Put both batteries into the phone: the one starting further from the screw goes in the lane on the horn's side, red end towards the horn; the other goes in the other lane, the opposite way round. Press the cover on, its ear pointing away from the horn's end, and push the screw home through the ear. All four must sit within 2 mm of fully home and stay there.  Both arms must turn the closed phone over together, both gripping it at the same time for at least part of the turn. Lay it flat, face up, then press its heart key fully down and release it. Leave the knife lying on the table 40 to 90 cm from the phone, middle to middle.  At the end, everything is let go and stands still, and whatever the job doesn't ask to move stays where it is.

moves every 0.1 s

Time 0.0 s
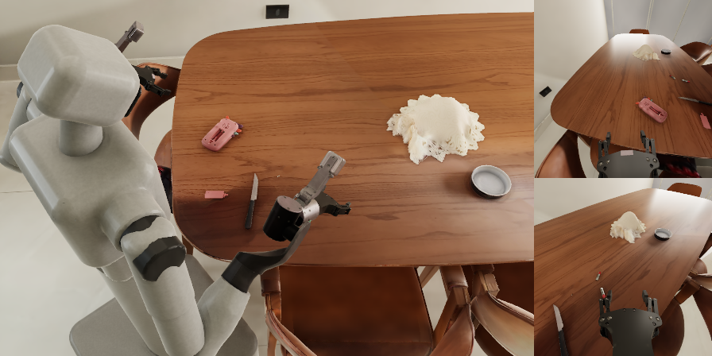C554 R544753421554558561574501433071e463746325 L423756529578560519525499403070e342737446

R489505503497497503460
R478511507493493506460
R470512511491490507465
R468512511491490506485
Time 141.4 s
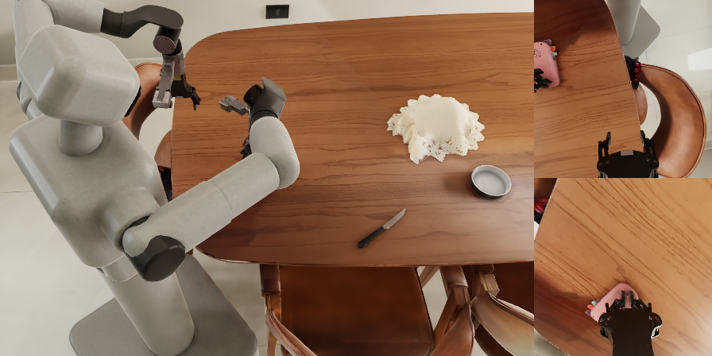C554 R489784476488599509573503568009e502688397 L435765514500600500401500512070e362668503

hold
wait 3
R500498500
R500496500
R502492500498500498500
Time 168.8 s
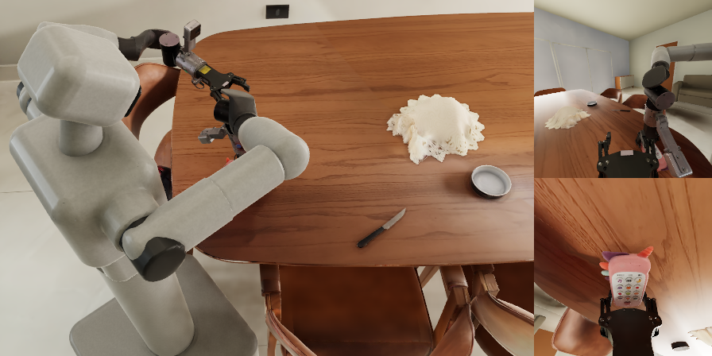C554 R490782452517598490553499585066e505678395 L481734493576508436436501423070e366695503

R499506499
R499503499
hold
hold
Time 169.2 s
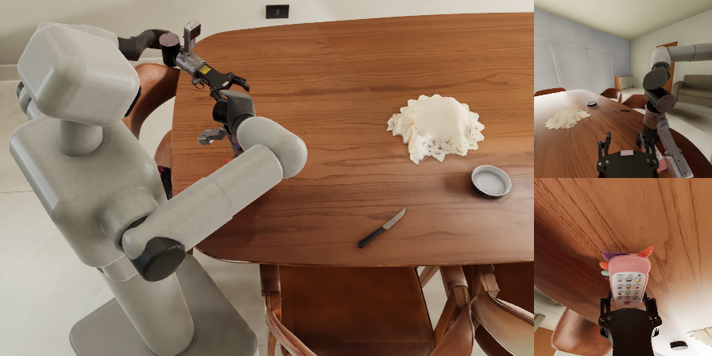C554 R490783452517598490552500585066e505679395 L481734493576508436436501423070e366695503

R500501498
R500501498
R499501499
R499504499
R500507499
R500508500
R500505500
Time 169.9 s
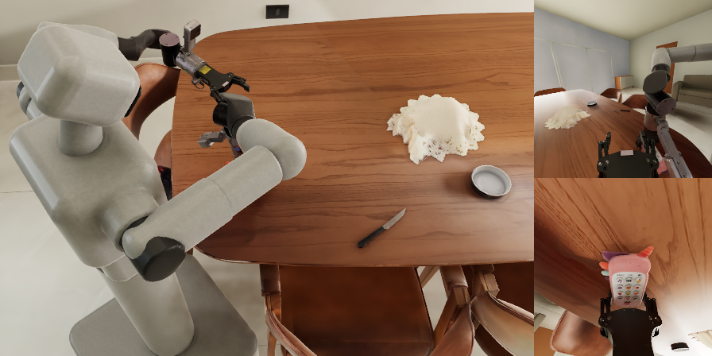C554 R490785452518598489552500585066e504681396 L481734493576508436436501423070e366695503

R500505500
R501507500
R500507500
R499505500
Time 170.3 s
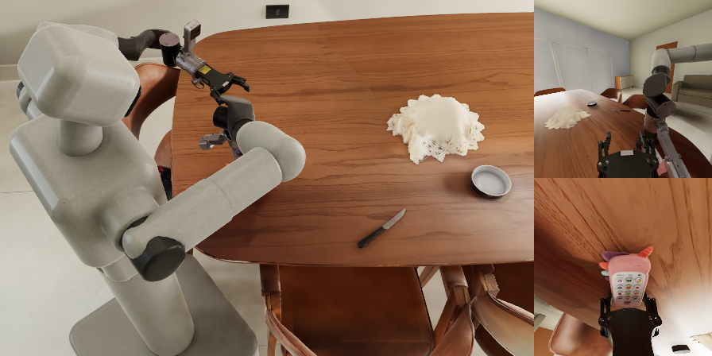C554 R490787452517598489552500585066e504682396 L481734493576508436436501423070e366695503

R500505501
R501505501
R500505500
R500500500
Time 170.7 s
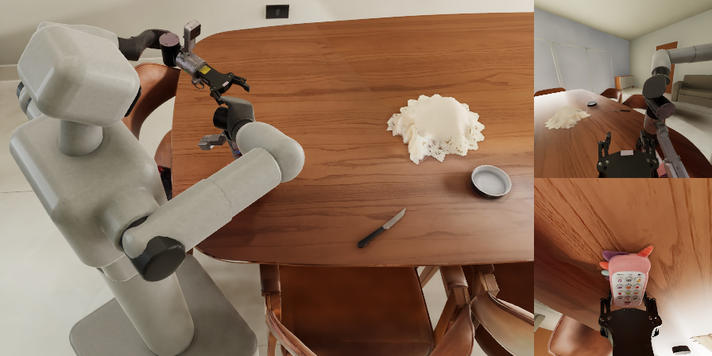C554 R490788452518598490552500585066e504683396 L481734493576508436436501423070e366695503

hold
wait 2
R500499500500500500514
hold
R501489499
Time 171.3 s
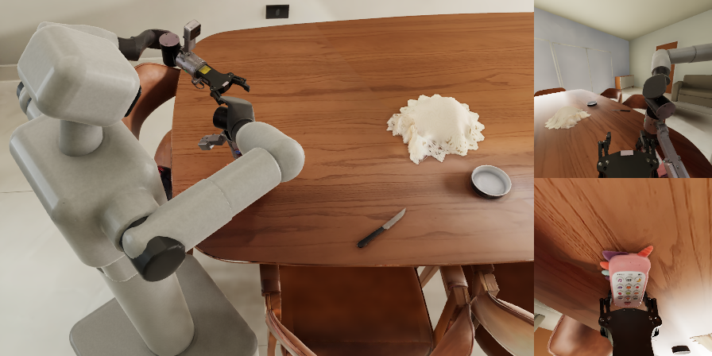C554 R490787452518598489552500585069e504682396 L481734493576508436436501423070e366695503

R502479499
R505482498
R506491497
R506496496
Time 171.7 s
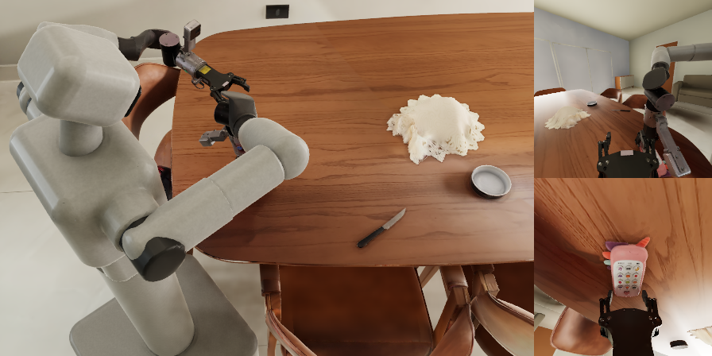C554 R492782451518598490552499585069e506678394 L481734493576508436436501423070e366695503

R506496496
R507497496
R507497496
R505498497
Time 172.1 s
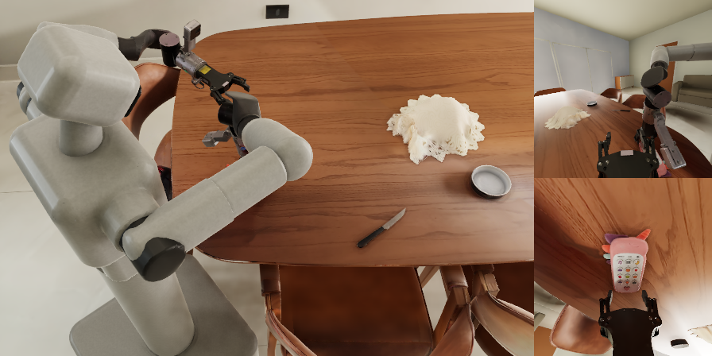C554 R494781450518598490552500585069e507677393 L481734493576508436436501423070e366695503

R502498499
hold
hold
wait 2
R500500500500500500460
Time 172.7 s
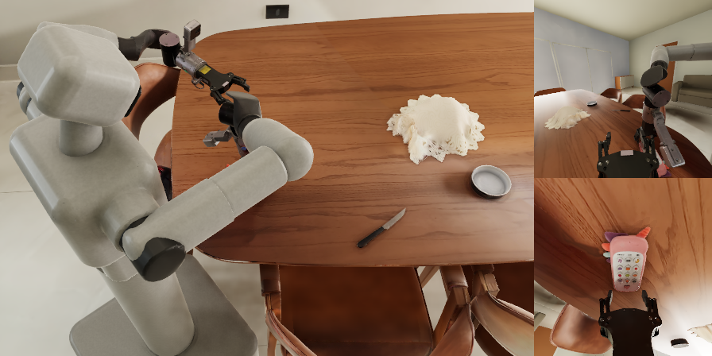C554 R494781450518598490552500585064e507677392 L481734493576508436436501423070e366695503

R500500500500500500460
R500500500500500500460
R500500500500500500461
R500500500500500500472
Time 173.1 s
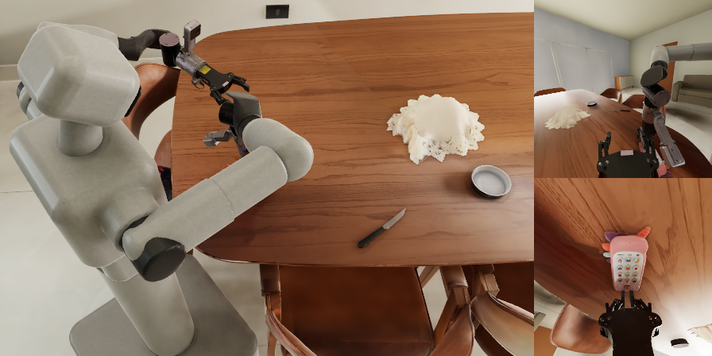C554 R494781450518598490552500585006e507677392 L481734493576508436436501423070e366695503

R500500500500500500488
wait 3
R500502499
R500504498
R500507499
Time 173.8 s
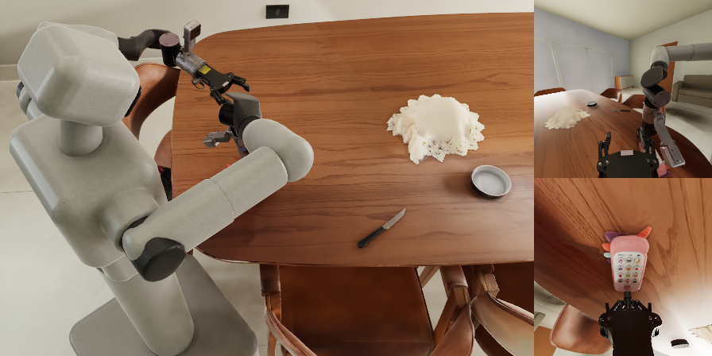C554 R494782449517598490552500585000e507677392 L481734493576508436436501423070e366695503

R501508500
R501508500
R500506500
R500505500
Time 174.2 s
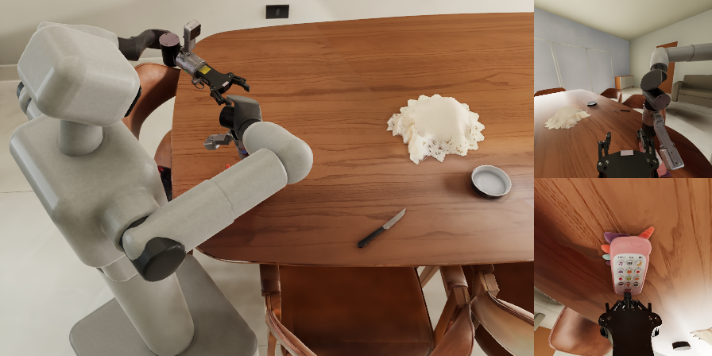C554 R494784449517598489552500585000e507679392 L481734493576508436436501423070e366695503

R500505500
R500505500
R500505500
R500500500
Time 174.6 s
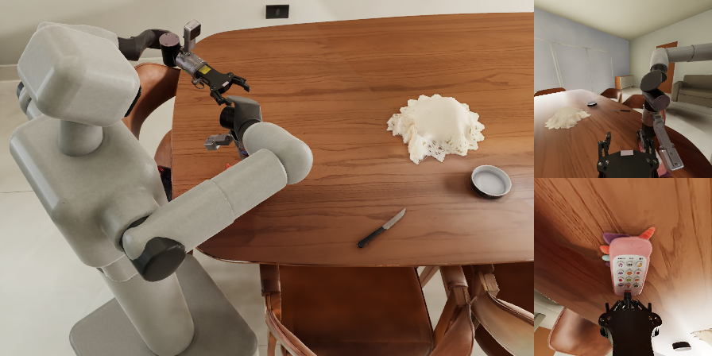C554 R495785449517598489553500585000e507679393 L481734493576508436436501423070e366695503

hold
R500499500
hold
R500490500
